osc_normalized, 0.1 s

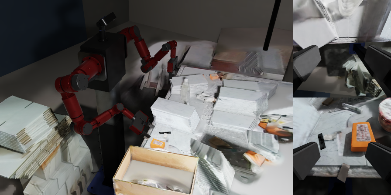R 402 -178 78, 75 12 -65, 2 -99 -16, 78. L 384 420 203, 1 -2 -100, -2 -100 2, 78. Camera 869 -1536 1344, -28 78 -56, 94 34 0

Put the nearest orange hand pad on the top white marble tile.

[0.070, -0.065, 0.003, -0.068, -0.023, -0.063, -0.99, 0.000, 0.000, 0.000, 0.000, 0.000, 0.000, -0.99]
